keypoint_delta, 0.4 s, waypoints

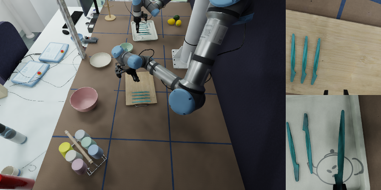R -54 909 1434, 0 100 1, -1 1 -100, 10. L -41 871 748, 35 93 10, -26 0 97, 27. Camera 994, 0 82 57, 100 0 0

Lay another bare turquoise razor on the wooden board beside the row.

R530491360513500484486500515 L531496664452499527492499562
